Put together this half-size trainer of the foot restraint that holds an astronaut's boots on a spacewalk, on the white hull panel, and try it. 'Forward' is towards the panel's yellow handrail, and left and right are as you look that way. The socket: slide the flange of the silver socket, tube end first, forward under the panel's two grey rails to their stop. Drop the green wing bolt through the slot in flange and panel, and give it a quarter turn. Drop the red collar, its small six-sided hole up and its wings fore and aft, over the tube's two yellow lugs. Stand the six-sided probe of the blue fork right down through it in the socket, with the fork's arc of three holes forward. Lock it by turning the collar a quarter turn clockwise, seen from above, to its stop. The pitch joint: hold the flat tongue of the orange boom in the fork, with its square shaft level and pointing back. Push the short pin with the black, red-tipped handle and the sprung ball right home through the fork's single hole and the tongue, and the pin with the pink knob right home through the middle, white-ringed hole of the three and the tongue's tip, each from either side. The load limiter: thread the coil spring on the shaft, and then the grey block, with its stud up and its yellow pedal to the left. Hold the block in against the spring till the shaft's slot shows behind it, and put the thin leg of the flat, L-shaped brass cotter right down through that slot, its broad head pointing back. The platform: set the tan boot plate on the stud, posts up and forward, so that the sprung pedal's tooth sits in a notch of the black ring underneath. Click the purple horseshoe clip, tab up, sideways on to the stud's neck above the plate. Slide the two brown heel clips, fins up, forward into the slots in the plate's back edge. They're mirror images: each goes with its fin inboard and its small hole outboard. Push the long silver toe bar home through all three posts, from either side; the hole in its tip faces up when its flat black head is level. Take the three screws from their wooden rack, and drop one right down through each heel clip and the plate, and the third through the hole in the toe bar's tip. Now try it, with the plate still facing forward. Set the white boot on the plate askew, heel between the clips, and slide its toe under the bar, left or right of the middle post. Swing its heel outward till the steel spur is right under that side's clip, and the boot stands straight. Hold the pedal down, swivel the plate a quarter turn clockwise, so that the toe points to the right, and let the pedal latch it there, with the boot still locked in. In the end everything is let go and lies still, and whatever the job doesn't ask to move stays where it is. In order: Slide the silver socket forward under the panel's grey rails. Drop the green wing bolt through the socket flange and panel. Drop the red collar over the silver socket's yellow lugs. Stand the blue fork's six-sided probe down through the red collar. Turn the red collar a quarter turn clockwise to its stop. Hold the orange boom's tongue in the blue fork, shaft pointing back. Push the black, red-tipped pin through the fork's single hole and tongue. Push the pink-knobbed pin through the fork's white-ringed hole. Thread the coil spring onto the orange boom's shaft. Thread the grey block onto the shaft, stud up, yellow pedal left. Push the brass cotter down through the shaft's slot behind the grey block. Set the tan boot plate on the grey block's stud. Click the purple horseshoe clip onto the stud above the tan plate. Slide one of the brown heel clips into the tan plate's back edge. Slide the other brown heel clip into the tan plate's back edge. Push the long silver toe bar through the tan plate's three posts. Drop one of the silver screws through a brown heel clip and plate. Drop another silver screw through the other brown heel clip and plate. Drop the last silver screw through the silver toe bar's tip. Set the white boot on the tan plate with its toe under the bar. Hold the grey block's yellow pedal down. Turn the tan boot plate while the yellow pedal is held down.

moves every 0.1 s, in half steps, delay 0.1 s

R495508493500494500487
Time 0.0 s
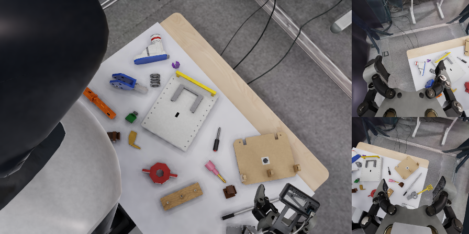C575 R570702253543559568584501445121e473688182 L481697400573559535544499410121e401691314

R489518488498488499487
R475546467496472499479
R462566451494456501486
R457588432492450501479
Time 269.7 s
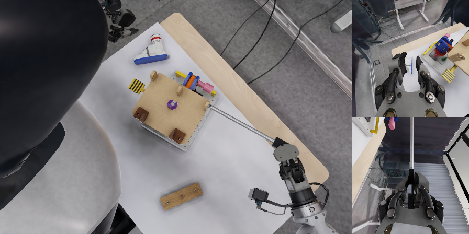C575 R573718287467498595494400496011e545664200 L478717371585547523526499403022e375626369

R492500504
R492500504
R492500504
R491500505e492508488
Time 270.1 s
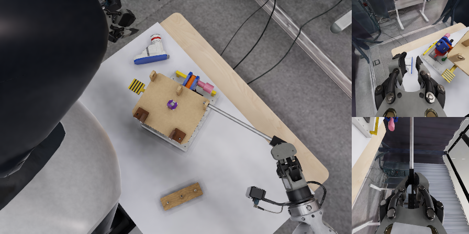C575 R571718288468498595494400495011e545664198 L478717371585547523526499403022e375626369

R491500505e490510487
R493498505
R493500505
R491498505
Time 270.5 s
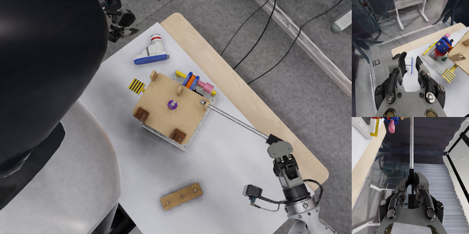C575 R569718290467498595494400496011e544665197 L478717371585547523526499403022e375626369

R491500505
R491500505
R491502505
R491500505e490510490
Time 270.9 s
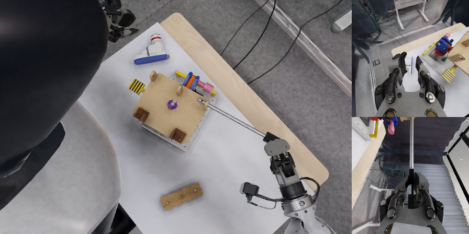C575 R567718291467498595494400495011e544664196 L478717371585547523526499403022e375626369

R489500504e489512488
R493498505
R492500504
R495500503
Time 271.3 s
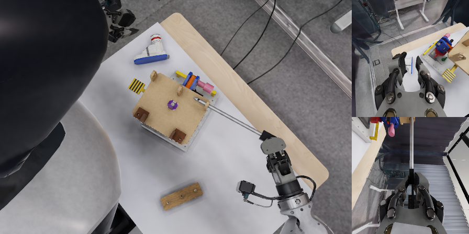C575 R565719292467498595494400496011e543666194 L478717371585547523526499403022e375626369

R495500503
R493500505
R491500505
R489500504e489512491
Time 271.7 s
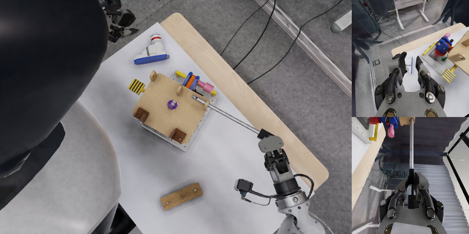C575 R564718293467498595494400495011e542666194 L478717371585547523526499403022e375626369

R489500504e488514490
R492498507
R491500508
R489500507
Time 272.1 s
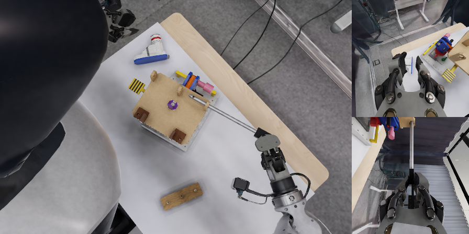C575 R561719294468498595494400496011e541667192 L478717371585547523526499403022e375626369

R488500508
R489500507
R491500505
R489500504e488510493
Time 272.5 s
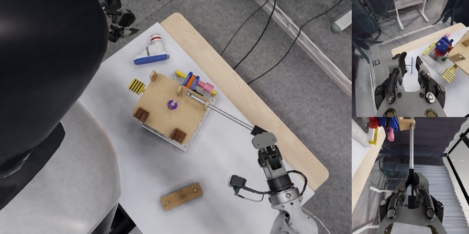C575 R559719296468498595494400495011e540668192 L478717371585547523526499403022e375626369

R488500506e486512491
R489498507
R492498507
R497498503
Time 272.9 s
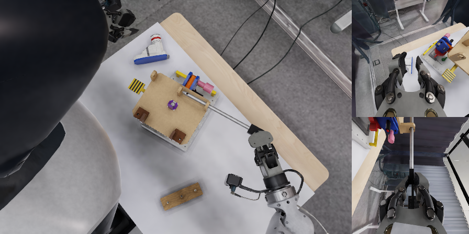C575 R557719296468498595494400496011e539669191 L478717371585547523526499403022e375626369

hold
hold
hold
hold
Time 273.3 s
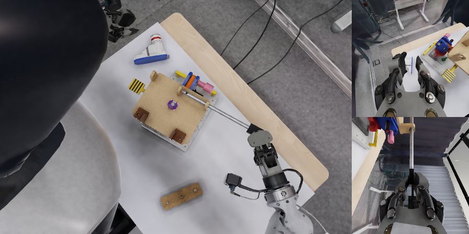C575 R557719297468498595494400496011e539669191 L478717371585547523526499403022e375626369

R497502503
R493504505503500503490
R492502504
R492502504
R493500502
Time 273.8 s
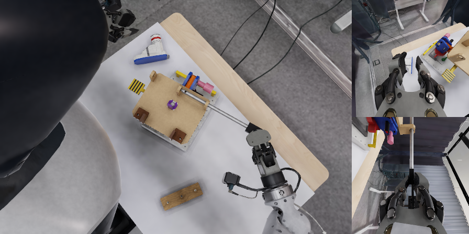C575 R556719297468496595495400494011e538670192 L478717371585547523526499403022e375626369

R491500505
R491500505e488512496
R491502505e487512494
R489500504
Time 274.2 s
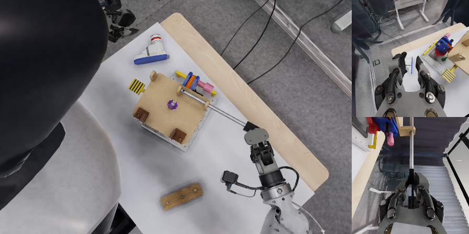C575 R555719298468497595494400495011e537670191 L478717371585547523526499403022e375626369

R488500506
R489500507
R489500507
R488500506
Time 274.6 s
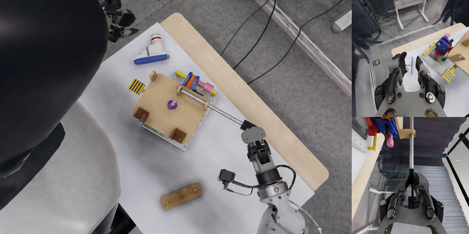C575 R553719299468496595495400494011e536671191 L478717371585547523526499403022e375626369

R488500506
R488502506e488510496
R488502506e485512496
R487500507
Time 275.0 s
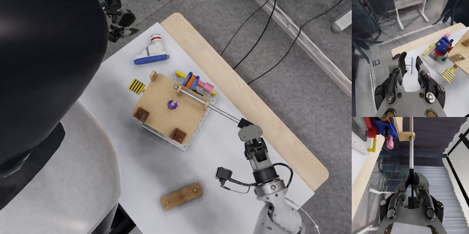C575 R551719301468496595494400494011e536672190 L478717371585547523526499403022e375626369

R487500507
R488500506
R488502506
R488502506
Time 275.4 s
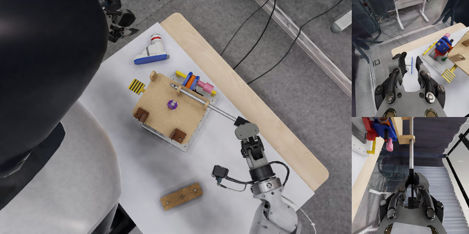C575 R549719302468496595495400494011e534673190 L478717371585547523526499403022e375626369

R487502507
R485502506
R485502506
R487502507e488510498
